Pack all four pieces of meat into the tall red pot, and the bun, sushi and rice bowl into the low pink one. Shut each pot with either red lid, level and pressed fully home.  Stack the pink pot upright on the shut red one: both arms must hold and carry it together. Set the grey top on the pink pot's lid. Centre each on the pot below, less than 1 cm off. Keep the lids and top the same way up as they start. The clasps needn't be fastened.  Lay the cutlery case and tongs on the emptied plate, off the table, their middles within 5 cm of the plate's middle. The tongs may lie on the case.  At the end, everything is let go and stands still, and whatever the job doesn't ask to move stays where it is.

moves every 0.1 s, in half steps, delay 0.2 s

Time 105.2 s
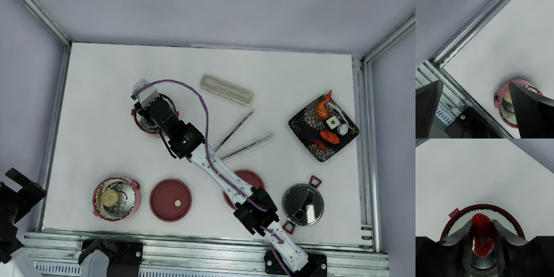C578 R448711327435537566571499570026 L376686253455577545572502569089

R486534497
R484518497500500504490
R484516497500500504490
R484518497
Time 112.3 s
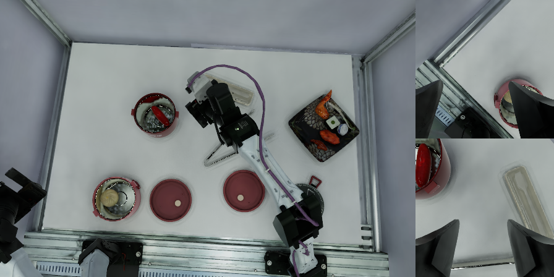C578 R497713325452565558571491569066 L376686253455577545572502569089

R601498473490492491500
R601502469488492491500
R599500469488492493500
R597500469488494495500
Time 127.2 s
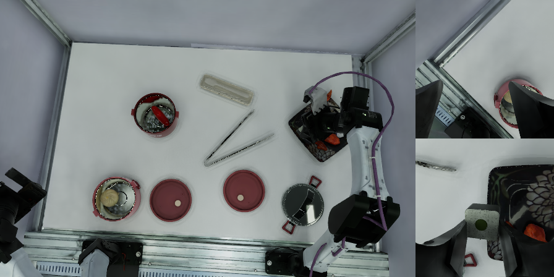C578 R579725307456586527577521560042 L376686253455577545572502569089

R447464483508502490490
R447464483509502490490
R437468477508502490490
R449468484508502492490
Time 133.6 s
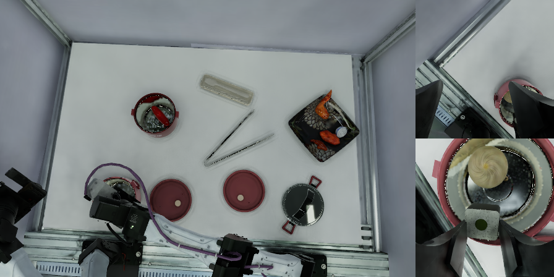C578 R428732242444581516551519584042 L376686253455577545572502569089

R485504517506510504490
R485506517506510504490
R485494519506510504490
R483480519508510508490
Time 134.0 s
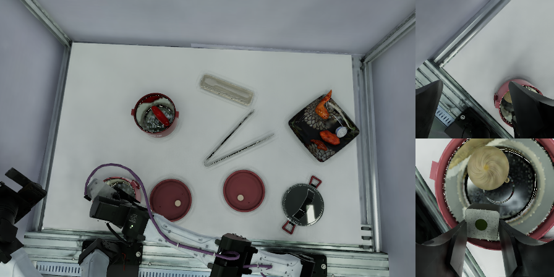C578 R427734242445582516552519584042 L376686253455577545572502569089

R485478517508508508490
R489480515506508506490
R489480515506508506490
R489478517506508506490
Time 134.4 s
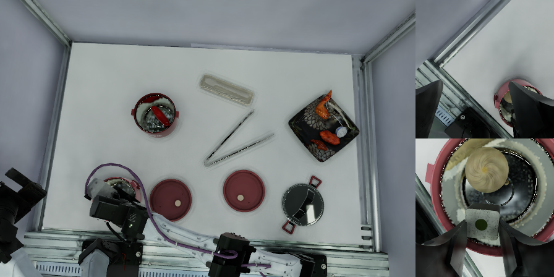C578 R427735242445582516552518583042 L376686253455577545572502569089

R489480515506508506490
R489480517508508506490
R491480516508510506490
R491480516508510506490
R491480514506508506490
R491480514506508506490
R491480514506508506490
R491480514506508506514
R491480516508508506513
R491480514506508506513
R491480512506508506500
R489480511506506506500
R489480511506504506500
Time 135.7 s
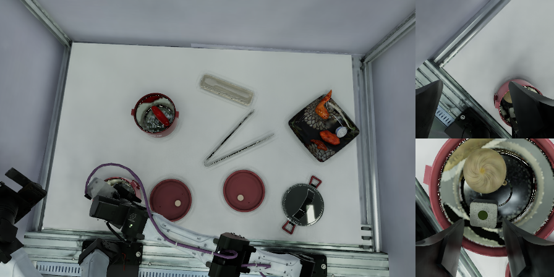C578 R427735243445582518553518583053 L376686253455577545572502569089

R488480509504504506500
R490476508504504508500
R490472508504504508500
R492458506506504510500
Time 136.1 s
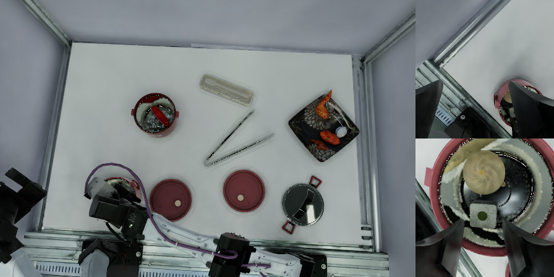C578 R427734243445581519554518583053 L376686253455577545572502569089

R492444506507504514500
R505424512509504516500
R517404515509506516500
R537386526509508514500
R554384535511512511500
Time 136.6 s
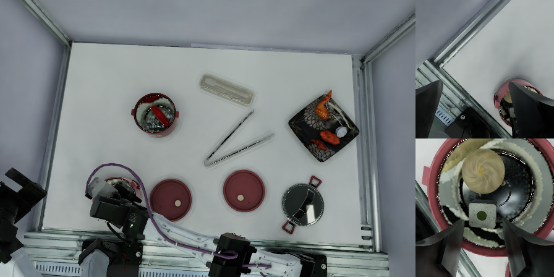C578 R428735243445581519554517582053 L376686253455577545572502569089

R548408534508512508500
R562434543508514504500
R570454549508514500500
R588470546506514494500
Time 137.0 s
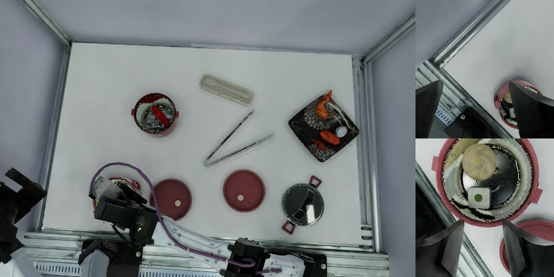C578 R433723244443580521555518581053 L376686253455577545572502569089

R591460550508516498513
R589450552512516501513
R587452550512516503510
R585454550514516505500
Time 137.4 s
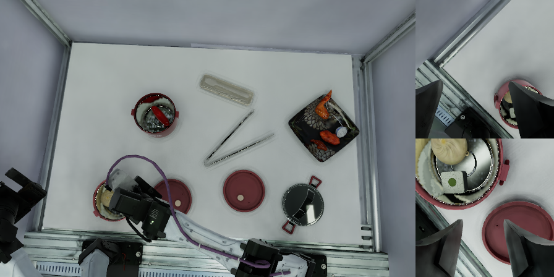C578 R446725249450584523562515577061 L376686253455577545572502569089

R583460552514516505500
R585466552514516503500
R585468552516516503500
R587468552516516503500
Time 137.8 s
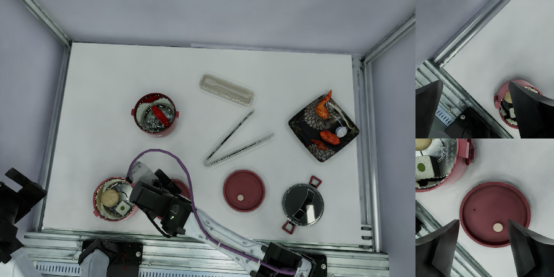C578 R460723253454584528568513572066 L376686253455577545572502569089

R589470550516516503500
R589470550514516503500
R589472552514518501500
R589474550514518501500
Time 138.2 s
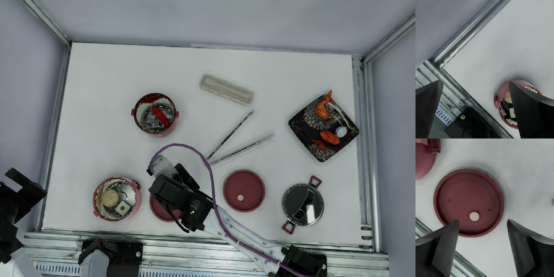C578 R474723258458585533574510567066 L376686253455577545572502569089

R590478548514520499500
R592480546514520499500
R592480546514520497500
R594480547514520497500
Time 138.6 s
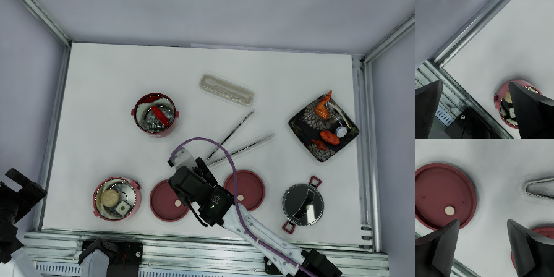C578 R487722264463584538580508559066 L376686253455577545572502569089

R594482547514522497500
R594484543512522495500
R596484543512522495500
R596486543512524495500
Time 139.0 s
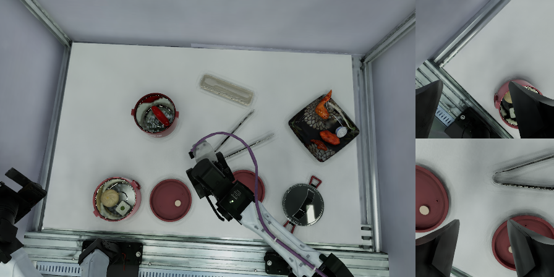C578 R501722269469584544586506550066 L376686253455577545572502569089

R598488539510524494500
R600488539510524494500
R598488539510524494500
R600490537510524492500
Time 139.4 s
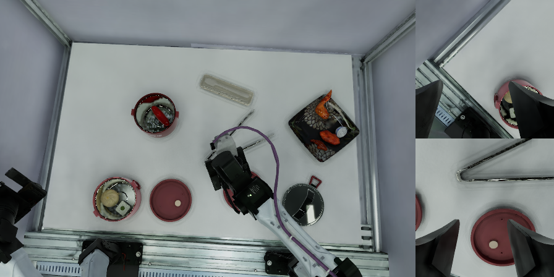C578 R514722275476584548592504539066 L376686253455577545572502569089

R602490537510526492500
R602490535508526490500
R602492535508526490500
R604492533508528490500
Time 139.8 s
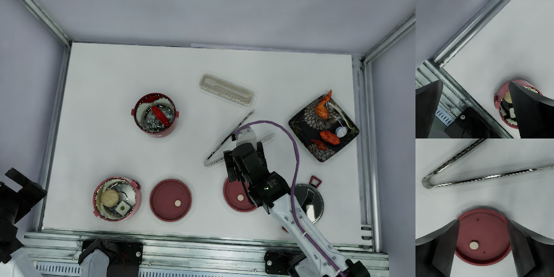C578 R527722280484584552596502527066 L376686253455577545572502569089

R604494531506528490500
R604492529506528490500
R604492531506526490500
R604494531504526490500
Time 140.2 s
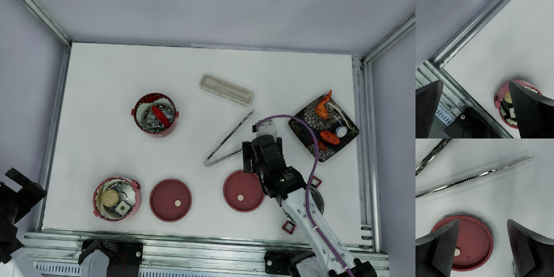C578 R541722286494584554599499512066 L376686253455577545572502569089

R602494531503526488500
R602494533501526488500
R600496535501526488500
R600494539501526488500
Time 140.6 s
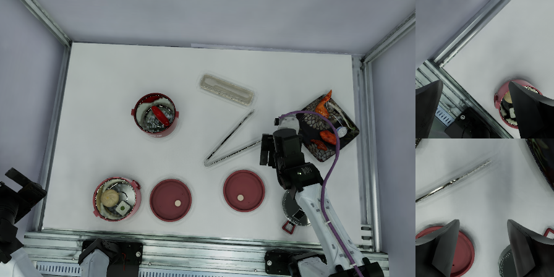C578 R555722290504584554600497498066 L376686253455577545572502569089

R602492539501526488500
R602490539501524488500
R602492537499524488500
R604492535499524488500
